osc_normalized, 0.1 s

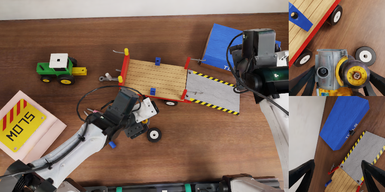R 358 -276 277, 60 -24 -76, -80 -25 -55, 80. L 257 32 90, 33 -43 -84, -89 -44 -12, 72. Camera 23 28 898, 36 -2 -93, -4 -100 0

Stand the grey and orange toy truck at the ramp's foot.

[0.029, -0.086, 0.005, 0.078, -0.003, -0.079, -0.60, -0.002, -0.060, 0.019, 0.023, -0.077, -0.077, -0.36]
